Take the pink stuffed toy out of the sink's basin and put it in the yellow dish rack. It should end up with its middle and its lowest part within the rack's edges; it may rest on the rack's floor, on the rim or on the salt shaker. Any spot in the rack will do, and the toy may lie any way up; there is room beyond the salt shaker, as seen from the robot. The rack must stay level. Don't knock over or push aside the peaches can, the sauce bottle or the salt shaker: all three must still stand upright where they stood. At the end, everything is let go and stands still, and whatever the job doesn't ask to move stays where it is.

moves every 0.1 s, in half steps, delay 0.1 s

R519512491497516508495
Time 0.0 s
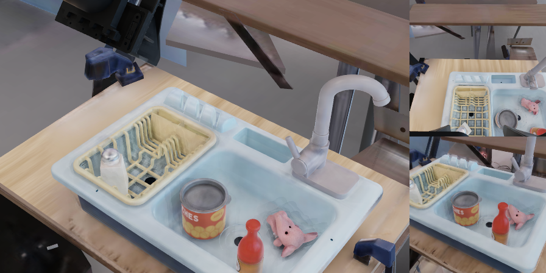C541 R479601407546568557578500438074

R536524485492534515495
R561544476490558530494
R585570469487576540500
R594582465490588548492
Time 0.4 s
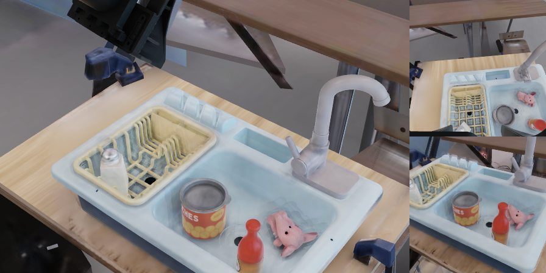C541 R484601404548573549568504426065

R592578464496594549500
R586572464506596546493
R580570465514596543500
R574574466520596542493
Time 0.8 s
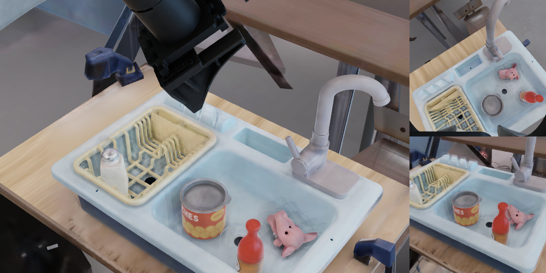C541 R499612398546585525526514404056

R572578466522596542500
R575588470528594541493
R577594474530594540500
R578602482529584538500
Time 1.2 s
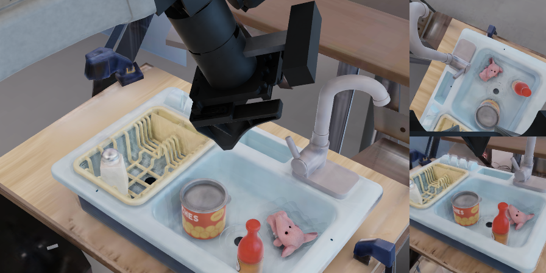C541 R512621390541590514475525407047

R573614486526574541500
R558610494519558538500
R542600496513546535500
R525568503509528523500
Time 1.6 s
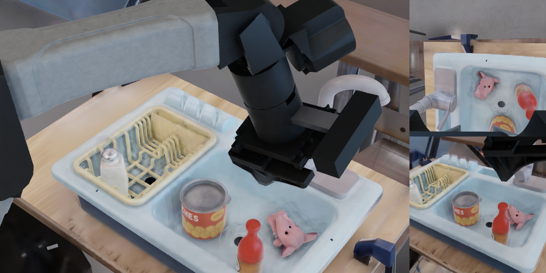C541 R524634387532594511440529425045

R513540504506516513500
R506522503503510508500
R504520501501506508500
R504520499501504508500
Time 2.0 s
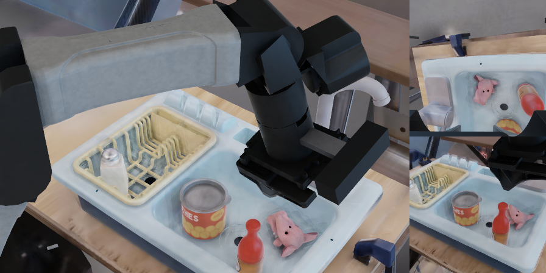C541 R526638387528595511433528431045

R504522499501504508500
R500526498499504508500
R499522496499502508500
R497512496
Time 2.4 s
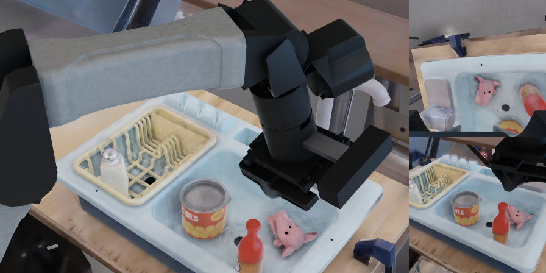C541 R527639387527596511431527433045

R497508496
hold
hold
hold
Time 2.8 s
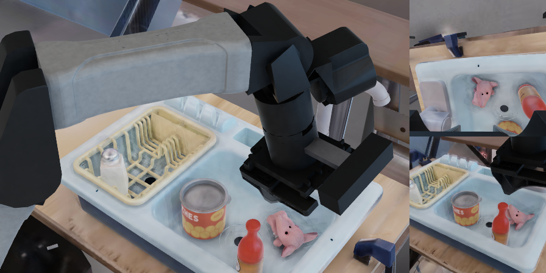C541 R526641387525596511430526433045

R506520497501510506500
R512542496500522514500
R516564496501532524500
R516570498503536526500
R514546500504528518500
